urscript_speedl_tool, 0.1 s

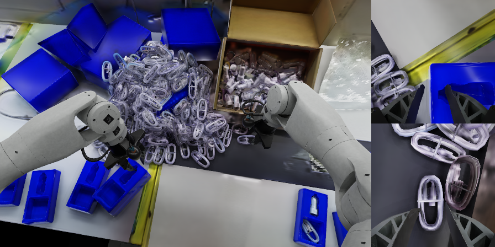R 230 818 350, -17 98 0, -5 0 100, 38. L -146 768 234, 27 94 -23, -65 0 -76, 34. Camera 838, 0 90 45, 100 0 0

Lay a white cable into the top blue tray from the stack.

speedl(in_tool([0.004, -0.002, -0.008, 0.00, 0.00, 0.00]), a=5) # right
rq_move(202) # right
speedl(in_tool([0.002, -0.003, -0.005, 0.00, 0.00, 0.00]), a=5) # left
rq_move(255) # left
